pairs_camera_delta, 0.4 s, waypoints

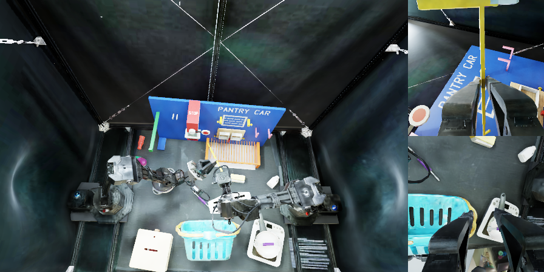R 110 252 925, 17 13 98, 96 -25 -13, 26. L 52 112 1077, 90 -40 -17, 35 45 82, 4. Camera 1244, 5 -44 -89

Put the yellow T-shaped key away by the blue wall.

R: position x=-2 y=+2 z=+1 rotation rx=-0.1 ry=+0.2 rz=+0.1 grip=+1 | L: position x=-64 y=-17 z=+17 rotation rx=-19.9 ry=+9.1 rz=-17.3 grip=-4
